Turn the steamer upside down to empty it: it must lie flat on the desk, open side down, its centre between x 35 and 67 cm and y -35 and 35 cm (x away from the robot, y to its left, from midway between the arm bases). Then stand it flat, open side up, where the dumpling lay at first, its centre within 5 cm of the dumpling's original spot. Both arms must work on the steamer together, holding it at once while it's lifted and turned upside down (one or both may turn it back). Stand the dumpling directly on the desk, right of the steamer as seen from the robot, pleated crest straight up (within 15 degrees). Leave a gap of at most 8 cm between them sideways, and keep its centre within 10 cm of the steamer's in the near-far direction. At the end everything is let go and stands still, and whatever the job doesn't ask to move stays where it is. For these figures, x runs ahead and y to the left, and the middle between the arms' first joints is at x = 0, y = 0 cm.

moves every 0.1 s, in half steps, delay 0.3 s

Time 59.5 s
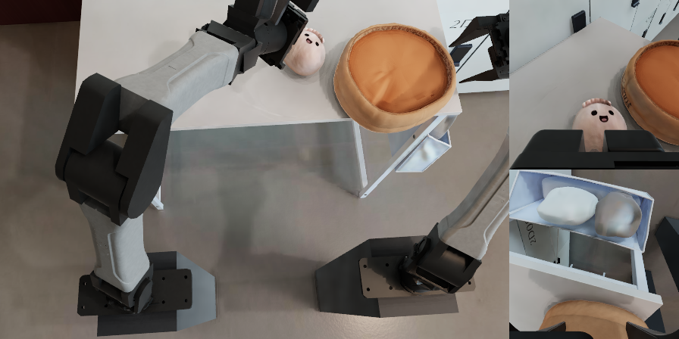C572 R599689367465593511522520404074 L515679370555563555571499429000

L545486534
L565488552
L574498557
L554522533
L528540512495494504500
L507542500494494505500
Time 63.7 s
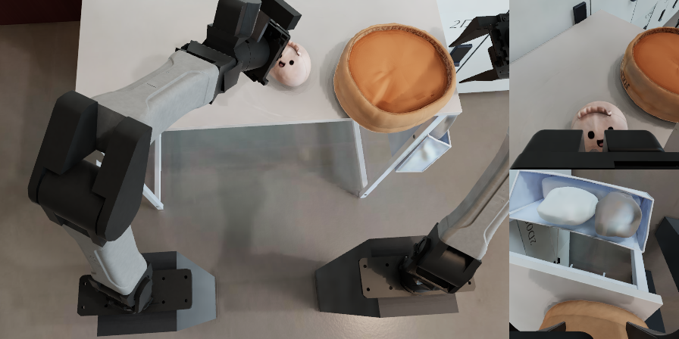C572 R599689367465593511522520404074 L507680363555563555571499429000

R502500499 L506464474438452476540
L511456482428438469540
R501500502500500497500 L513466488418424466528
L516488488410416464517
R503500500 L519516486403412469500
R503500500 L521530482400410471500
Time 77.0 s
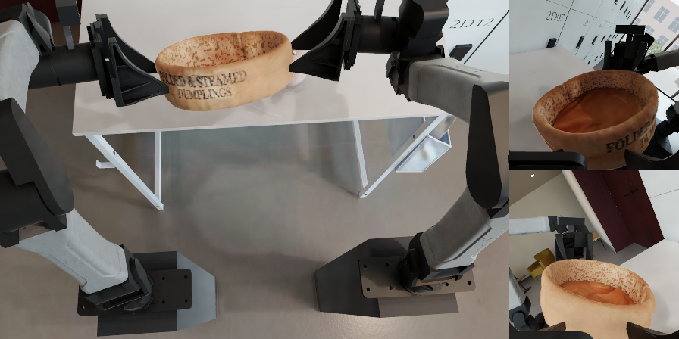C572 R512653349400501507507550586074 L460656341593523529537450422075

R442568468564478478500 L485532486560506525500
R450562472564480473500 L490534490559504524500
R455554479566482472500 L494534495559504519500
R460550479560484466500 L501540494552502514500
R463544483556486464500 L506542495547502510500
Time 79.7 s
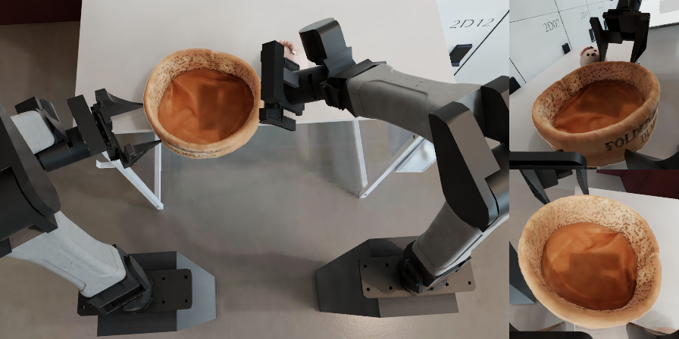C572 R501689345421560514503481598074 L449689335585522547542524412075

R543464498499510488500 L477446448450498497500
R542446514502522489500 L482422444440500509500
R540436528505532486500 L477404445435500520500
R542430534504548485500 L470394445430494533500
R543428535504560482500 L468398442423488541500
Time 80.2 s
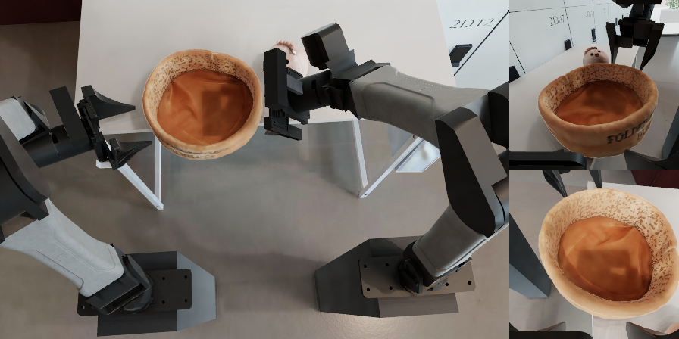C572 R503690339423563507499489599074 L444686333586525545545509411075

R548422529503572483500 L466410440425478547500
R548416522501580484500 L461418439430470551500
R547414520505580489500 L459446443450470544500
R544414520508578494500 L459470451467474536500
R538426522510560497500 L466512450476482522500
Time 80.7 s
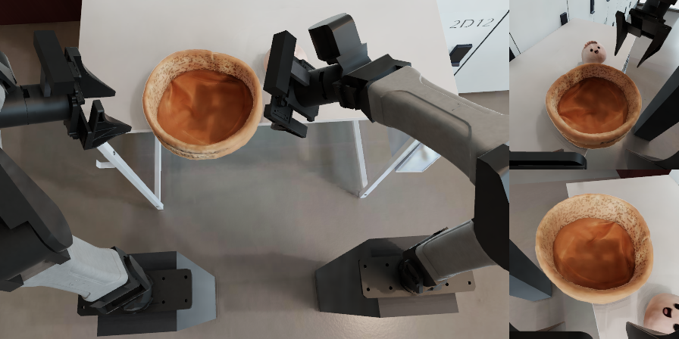C572 R508679338430568520522493597074 L441665331577553537546494412075

R529438523514542499500 L476540453479488513500
R526456528513530498500 L481538460483492507500
R523468528513522498500 L479520468489492508500
R521472529514518495500 L474500482494492512500
R520472530515516497500 L475498483494492512500
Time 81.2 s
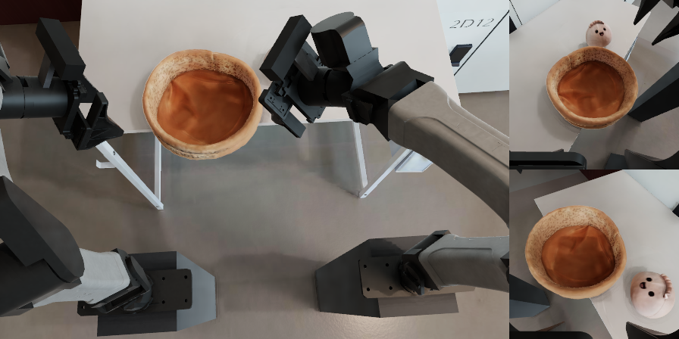C572 R510668335439569539549494587074 L439664326566566534554489417075

R520472530515514497500 L476498480493494510500
R518470531515514497500 L477498479493494510500
R516472528513512498500 L483496480493494508500
R511478522512510499500 L491494484494496505500
R508488514507506500500 L499496488
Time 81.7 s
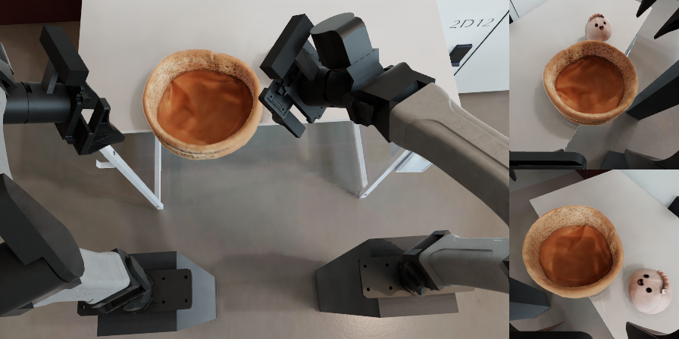C572 R511668335440570540551495586074 L438666325566567534555488417075

R506498508 L500498493
R502502506
R501502504
L499496506
L499496506
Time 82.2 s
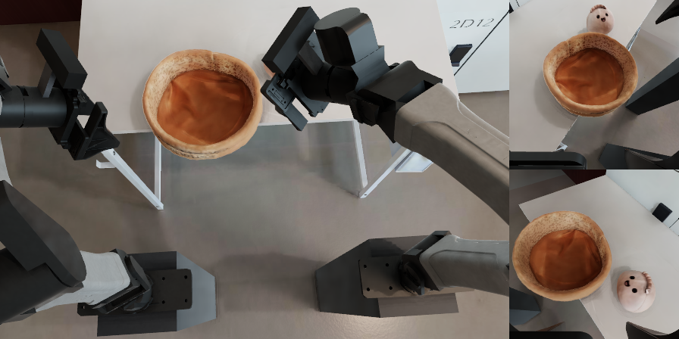C572 R512664338443568547555489583074 L436666322562571533557487419075

R499504498 L499496506
R499504498 L499498506
R500506497 L501498504
R500506497
R500506497
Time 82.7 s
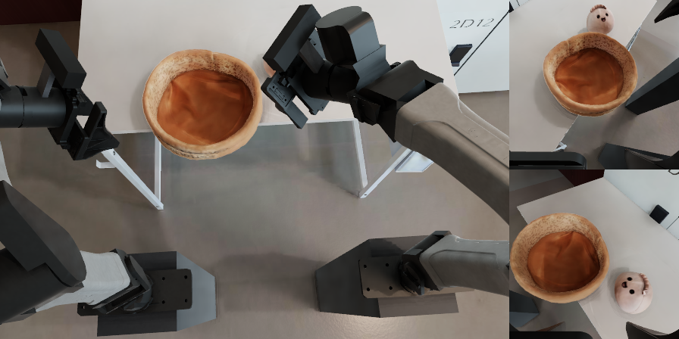C572 R512664339443567548556488582074 L436665322562571533557487419075

R500506497
R500506497
R500506497
R500506497
R500506497
R500506497
R502504499
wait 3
R502506513496510501460
R504510526493520500460
R506514542491528501460
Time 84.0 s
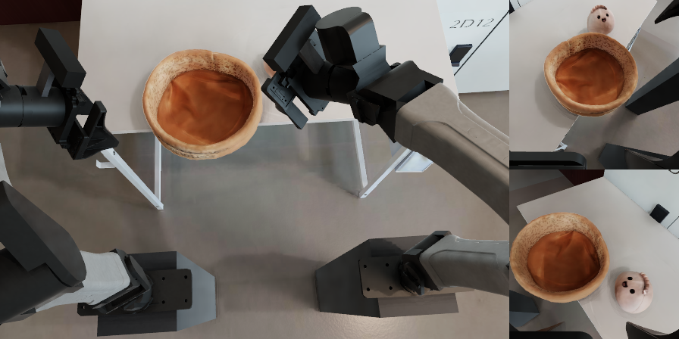C572 R512664339443567548556489582074 L436665322562571533557487419074

R506508555492534503462
R503496572496538505483
R500490582499540508500
R501492586499542508500
R502498585498542507500
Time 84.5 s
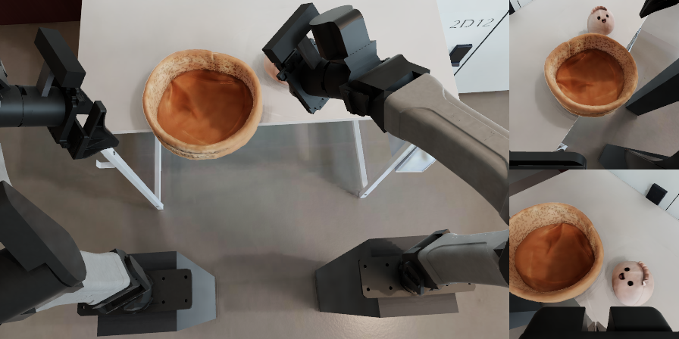C572 R514670342450572548564494576001 L436665323562571533557488419074

R501502583498540507500
R500504582499536506500
R499502577502530506500
R496500572504524505500
R492502560504514505500
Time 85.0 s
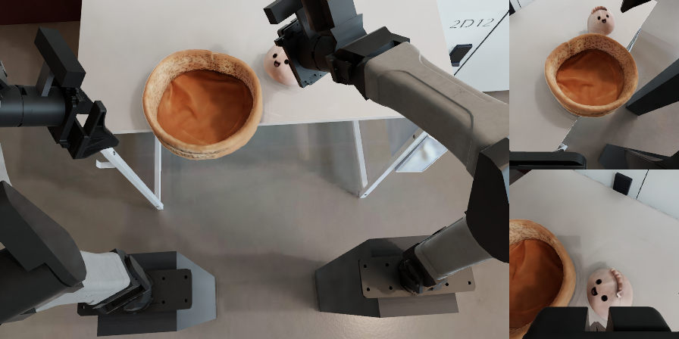C572 R515674356461574555580499559000 L436665323562571533557488419074

R489504553505508504500
R489508540505504504500
R489510533505504504500
R490504524505502504500
R491504519
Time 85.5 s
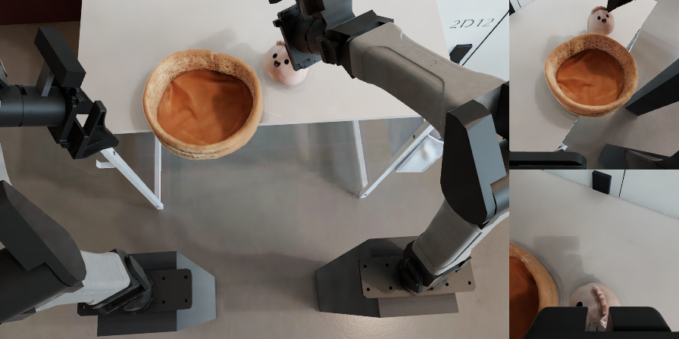C572 R515678366466575557586501551000 L436665323562571533557488419074

R494502512
R496502505
R498504497
R498504487
R499506478
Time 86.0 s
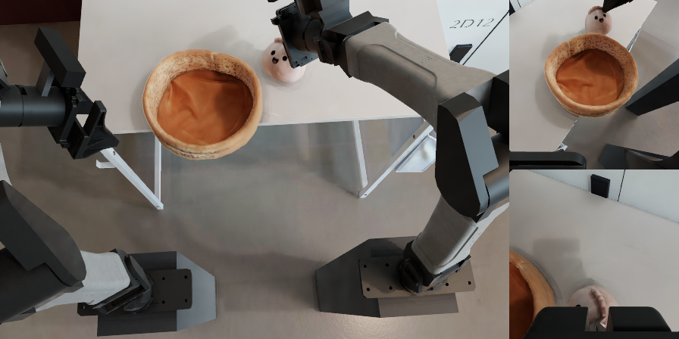C572 R514679368465573559586501550000 L436665323562571533557488419074

R499504471
R501502474
R499502478
R500490483
R500480483
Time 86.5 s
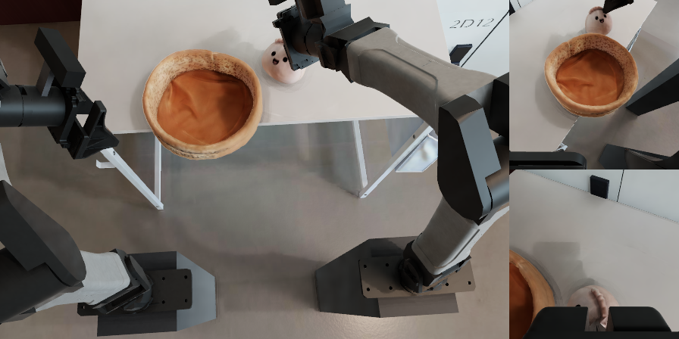C572 R514680367465572560587501550000 L436665323562571533557488419074

R506458474498502497530
R511436465498502497530
R519412451499500498540
R526396444502500499532
R527398446503500500536
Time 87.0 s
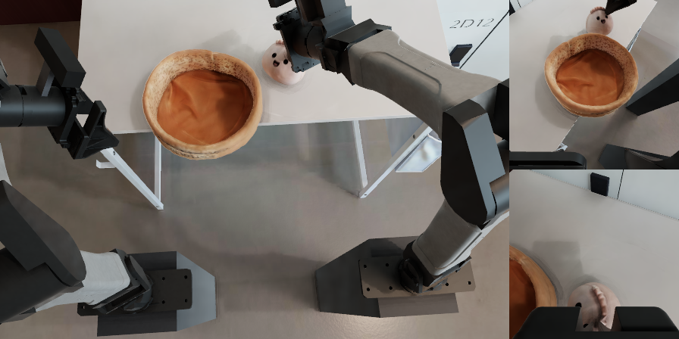C572 R515679365466573559587501549016 L436665323562571533557488419074

R527410446503500500519
R521438455499500498506
R517458463
R510474476
R507478485
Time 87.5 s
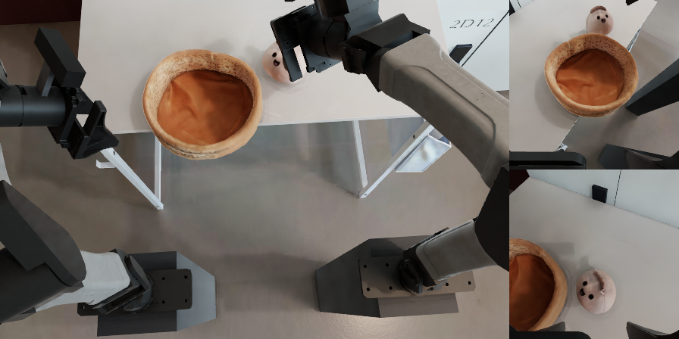C572 R519664356465572560587501549075 L436665323562571533557488419074

R501476492
R499474496
R499472498
R499472498507500502500
R498472501507500502500
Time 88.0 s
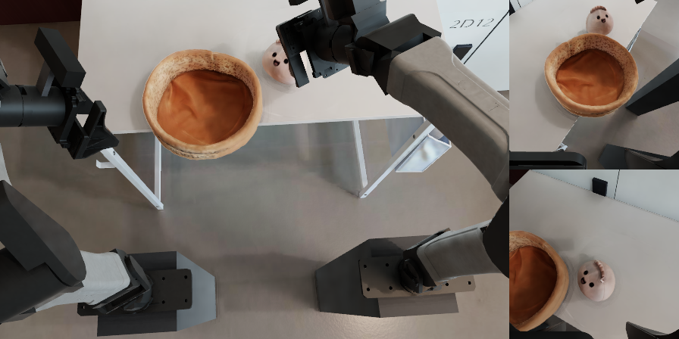C572 R521663352467575558587501549074 L436665323562571533557488419074

R497478502
R497488502
hold
R499504498
R500504500
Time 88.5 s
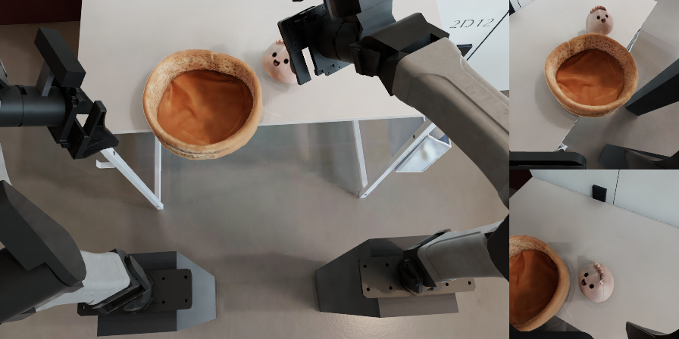C572 R521660352466573560587501549074 L436665323562571533557488419074

R500504500
R500504500
R500504500
R500504500
R500504500
R500504500
R500504500
hold
hold
R500504500
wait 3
R493510515500500500460
R484518529504500502460
R476530545504500502460
R471534556505500504462
R469536562505500504483
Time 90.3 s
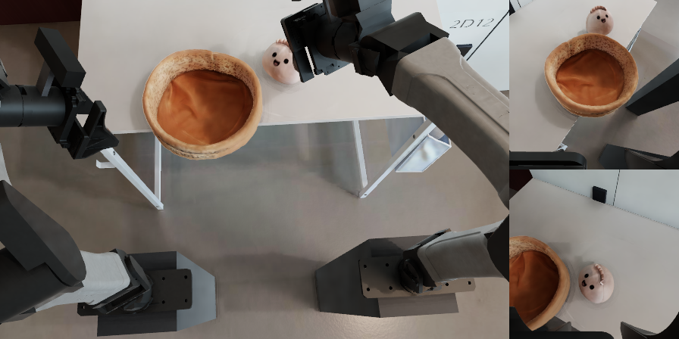C572 R521660353466573560587500549049 L436665323562571533557488419074

R466534569508500504500
R468528568509500506500
R469526562509500506500
R475524550508500504500
R478522541505500504500
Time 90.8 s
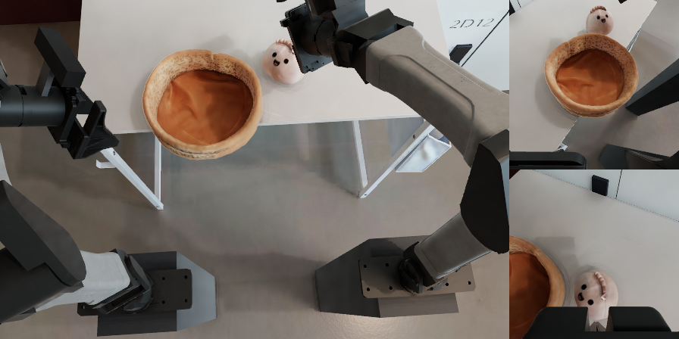C572 R517671360467575558587500549000 L436665323562571533557488419074

R485522531
R489522525505500504500
R491518521505500504500
R492520516
R495518511
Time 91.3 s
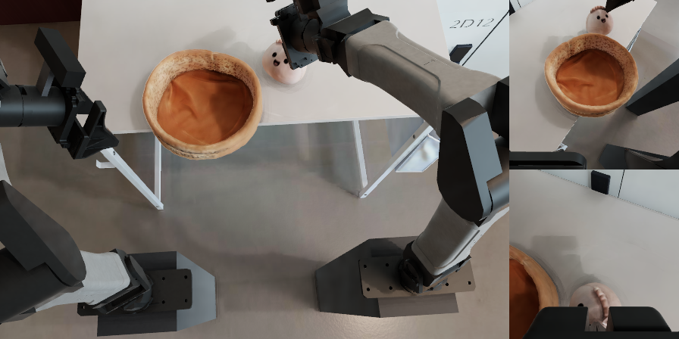C572 R514678366467575558587500549000 L436665323562571533557488419074

R498518504
R501518502
R502518499
R502518499
R502520499
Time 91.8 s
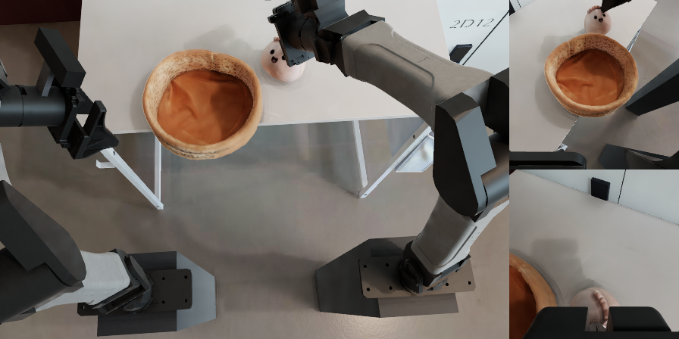C572 R512679369466572560587500549000 L436665323562571533557488419074

R503518498
R502516496
R502512496
R502510496
R504508495
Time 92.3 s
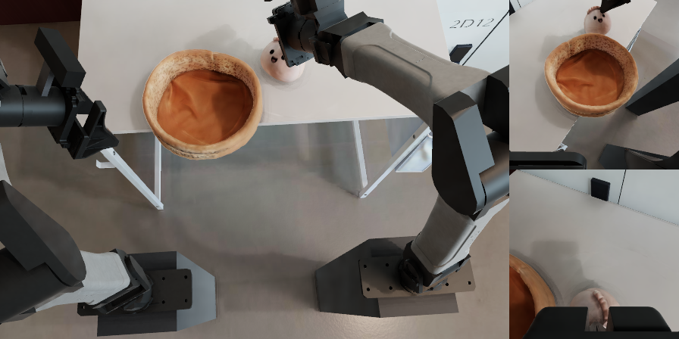C572 R512679369466572560587500549000 L436665323562571533557488419074

R504508495
R504506495
R504506495
R504508495
R504506495
R504506495
R504506495
R504506495
R504506495
R502504496
R502504496
R502504496
R502504496
R502504496
R503504490
R504504485
R504506478
R504506468
R505506462
R506506461
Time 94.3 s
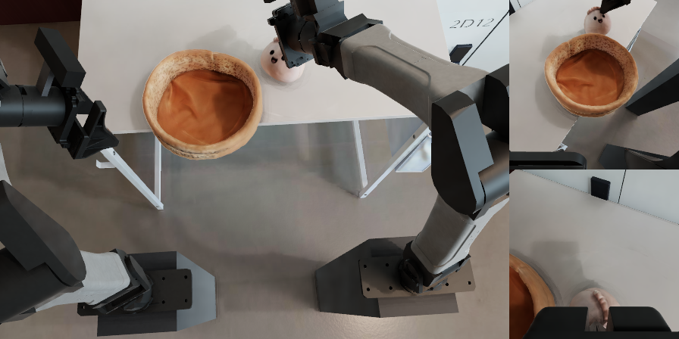C572 R512680369465572561587500549000 L436665323562571533557488419074

R502506466
R500504473
R499502478
R499502481
R497492482
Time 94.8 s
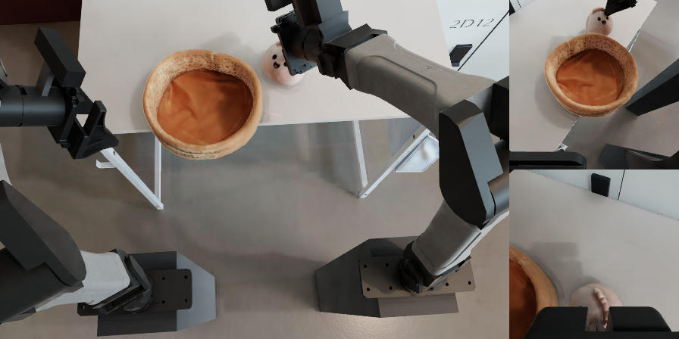C572 R514681366466571561587500549000 L436665323562571533557488419074

R497480482
R502458476497500500522
R506436471497500500522
R512408459501500502540
R517378458508500504528
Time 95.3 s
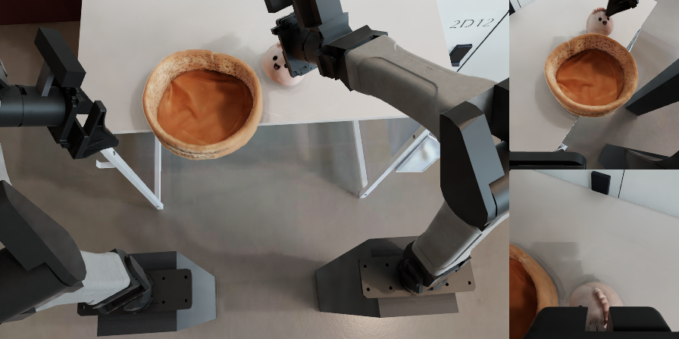C572 R514681364466573560587500549001 L436665323562571533557488419074

R512356466519500509540
R509354471524500512524
R504380482523500511513
R501404487520500510500
R493426500519500509500
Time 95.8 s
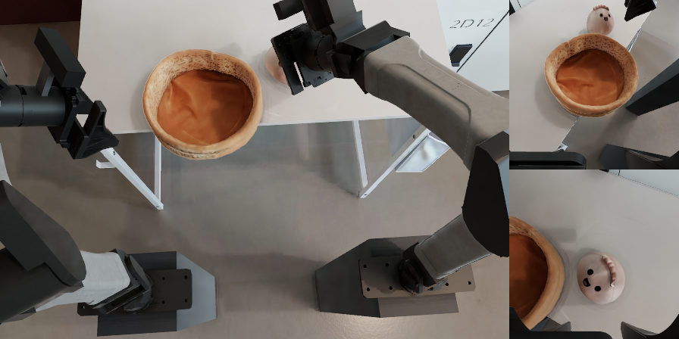C572 R520674353470580553587501549068 L436665323562571533557488419074

R488434511520500510500
R484434519521500512500
R484434522524500512500
R483432525524500512500
R482432526524500512500
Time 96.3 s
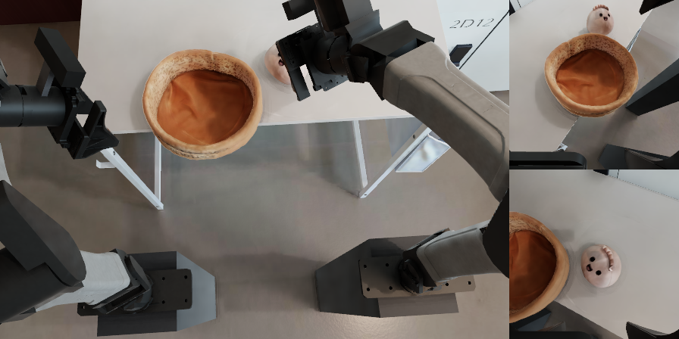C572 R523668347470580552587501549074 L436665323562571533557488419074

R483438525524500512500
R483448525520500510500
R488466521513500508500
R493484515507500502500
R496498505
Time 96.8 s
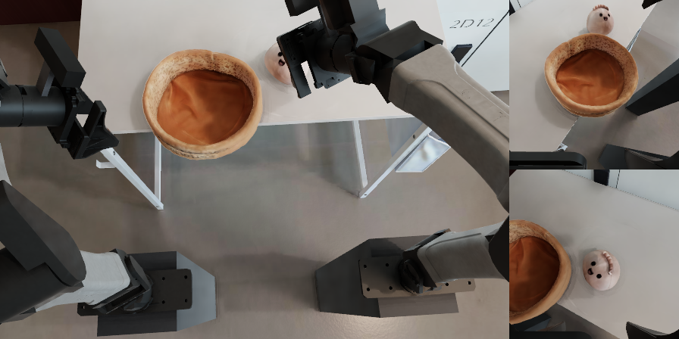C572 R522663348468576556587501549074 L436665323562571533557488419074

R502506499
R500508497
R500508497
R500508497
R500508497
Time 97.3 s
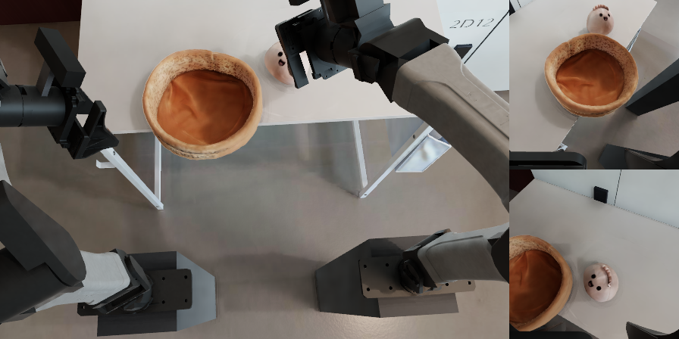C572 R520659351466572560587500549074 L436665323562571533557488419074

R502508499
R502508499
R502506499
R502506499
R502506499
R502504499
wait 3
R493506508500490500460
R483512517500480500460
R477520529500472500460
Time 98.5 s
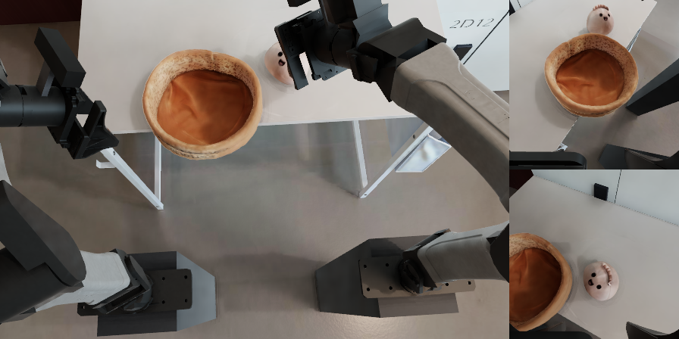C572 R520660350466573560587500549074 L436665323562571533557488419074

R473524537500468500461
R471526548501466502483
R467526554504466502500
R465528558505466504500
R467530556506468505500
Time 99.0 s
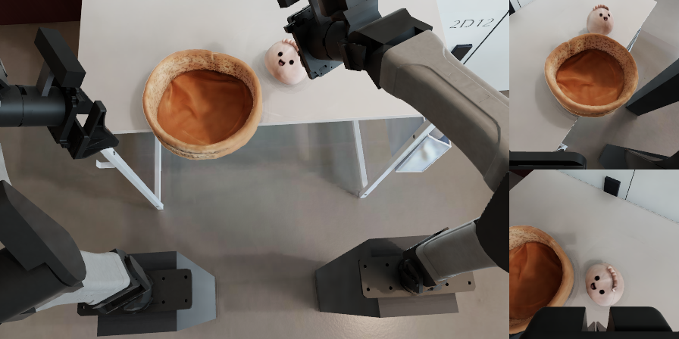C572 R518665354463576553581500558001 L436665323562571533557488419074

R470526551506474505500
R474524549508480507500
R478522538505486506500
R482522530505492506500
R490526520504496505500
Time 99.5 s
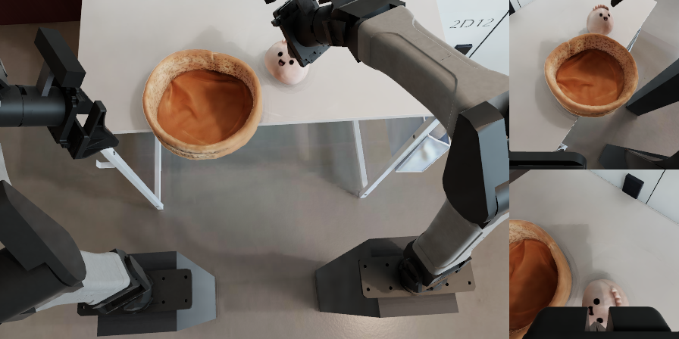C572 R513673363455577545571500570000 L436665323562571533557488419074

R492528513505496504500
R494526509505496504500
R498530504
R499530498
R496528495
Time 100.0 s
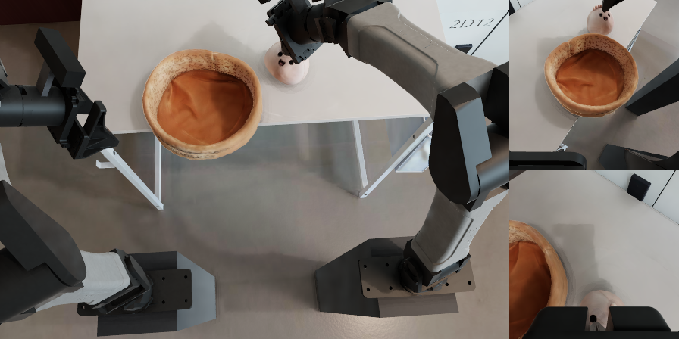C572 R511677367453576545569500572000 L436665323562571533557488419074

R490524490
R484524485
R480526480
R475526476
R477528475
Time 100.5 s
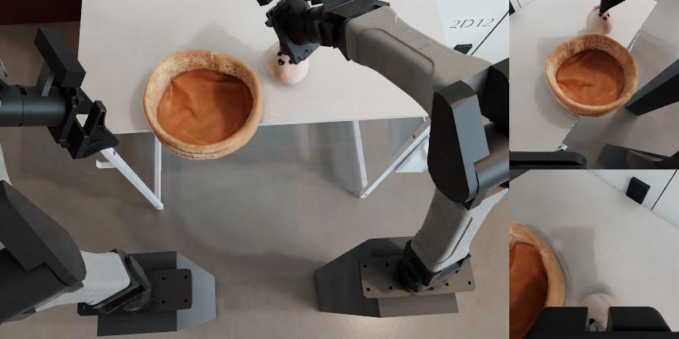C572 R511679368452575546569499573000 L436665323562571533557488419074

R482528476
R493526483
R501524487
R504522492
R504522492
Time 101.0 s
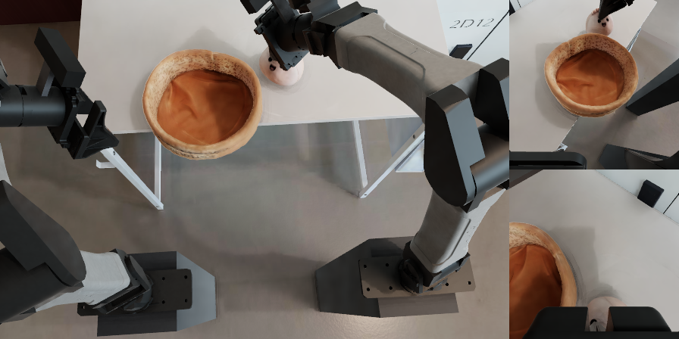C572 R506680366450574545567499574000 L436665323562571533557488419074

R506522491
R504522492
R504520492
R504516492
R504514492
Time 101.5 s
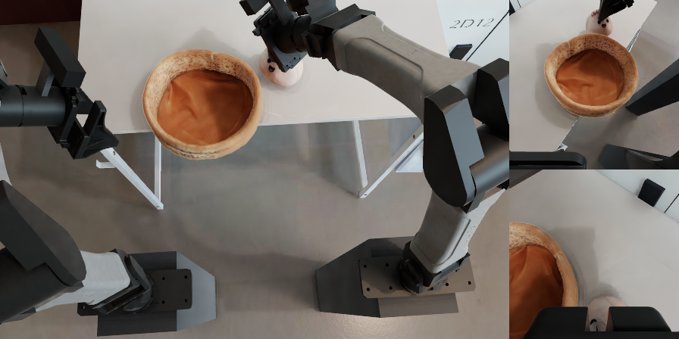C572 R505680365450574545567500574000 L436665323562571533557488419074

R506512491
R506510491
R507510492
R507510492
R507510492
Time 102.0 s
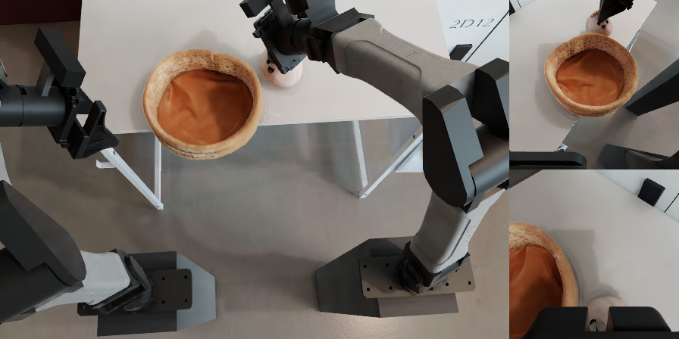C572 R505681365450574546568500574000 L436665323562571533557488419074

R507510492
R507508492
R507508492
R505508494
R504508492
R505508494
R505508494
R504502495
R502498496
R500488497
R498480497
R505458496500502500515
R506430505505502504515
R509396509511500509540
R513362511521500515527
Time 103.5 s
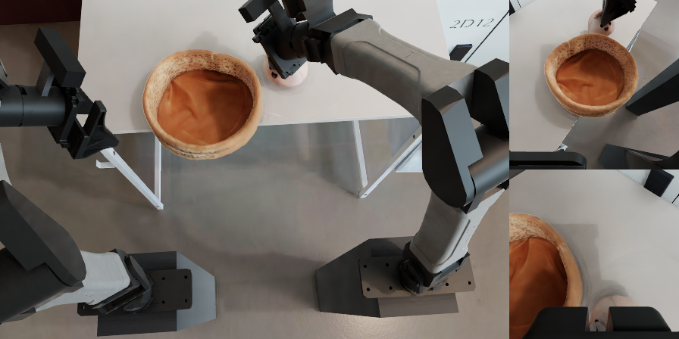C572 R505683362452577542567501574000 L436665323562571533557488419074

R515344511527500517540
R517340510531498519529
R509364513530496518519
R505392514527496517500
R494416519525494517500
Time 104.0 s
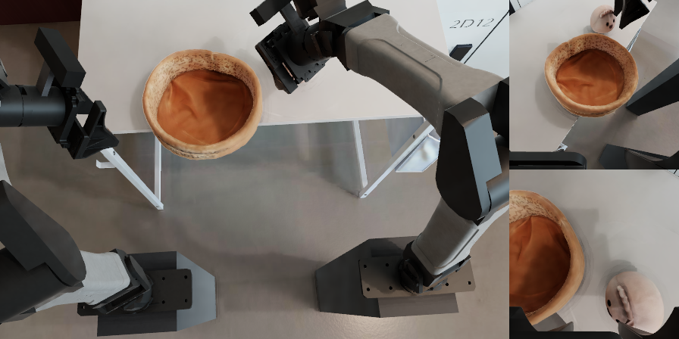C572 R514678354458584536570504572064 L436665323562571533557488419074

R485426523525494517500
R480432527523494518500
R478432528523494518500
R477432529525494517500
R476430532526494518500
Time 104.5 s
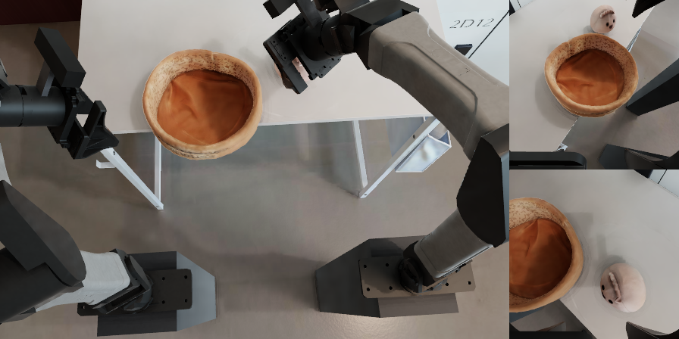C572 R518671352459583538570503571074 L436665323562571533557488419074

R478434534525494517500
R479444533522496514500
R484462529517498510500
R488480521509500506500
R494494509
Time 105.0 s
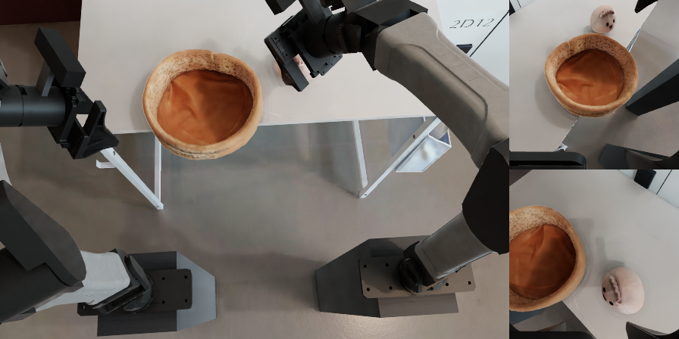C572 R517666352455579540569502573074 L436665323562571533557488419074

hold
hold
R502506499
R502506499
R502506499
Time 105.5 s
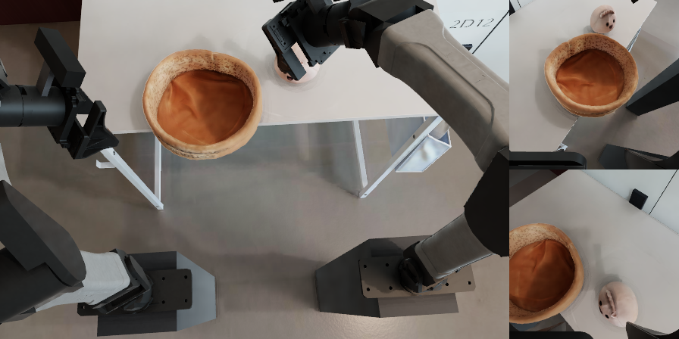C572 R515662356451575545568500573074 L436665323562571533557488419074

R502506496
R502508496
R502508496
R502508496
R503508498
R502508496
R503506498
R502506499
R502506499
R500504500
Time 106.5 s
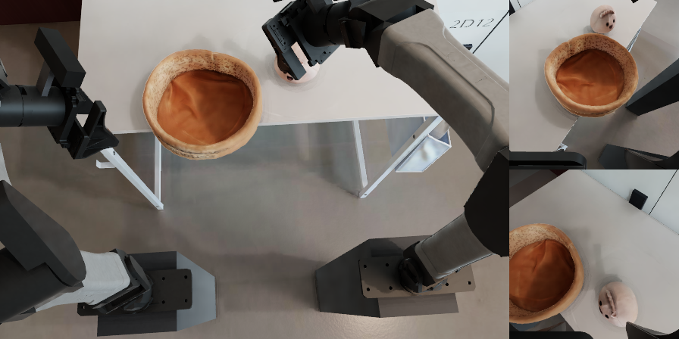C572 R515661356451575545568500573074 L436665323562571533557488419074

hold
hold
hold
hold
R508508501489520498460
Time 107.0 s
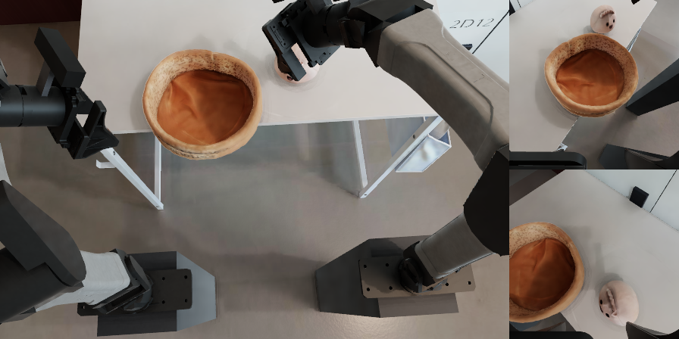C572 R515662355451575544568501573074 L436665323562571533557488419074

R516516501476540495460
R519520506468560494460
R520520510467570492462
R519520513469576491483
R519522516467582489500
R517524517472584488500
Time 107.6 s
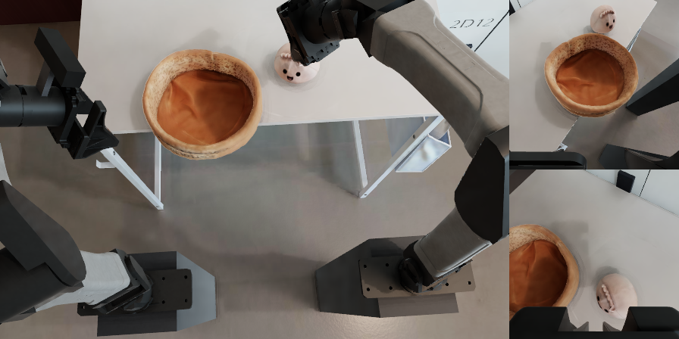C572 R516664357461581544580507559009 L436665323562571533557488419074

R517524517475584486500
R517526517482582486500
R517524520487580485500
R510524525492568486500
R506522528496558488500
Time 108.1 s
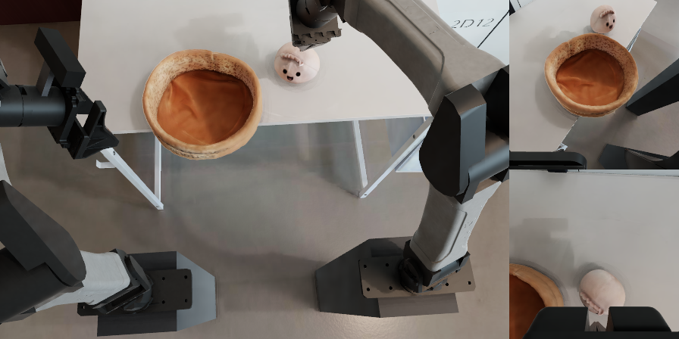C572 R519668364488590542599507513000 L436665323562571533557488419074

R503528520499536491500
R500532510499520496500
R501538502498508497500
R497546500
R497548500
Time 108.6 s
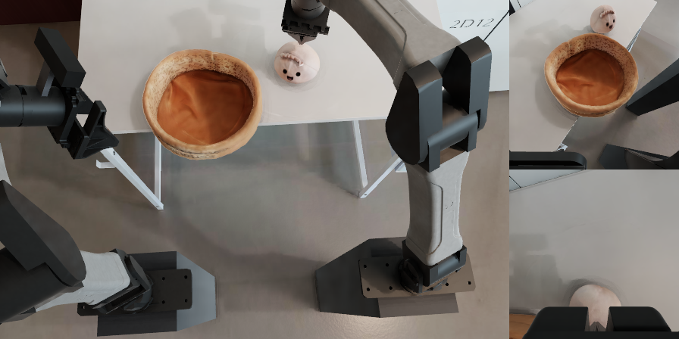C572 R520673370509592539597501477000 L436665323562571533557488419074

R497548500
R497534502
R495526504
R498522507
R500520510
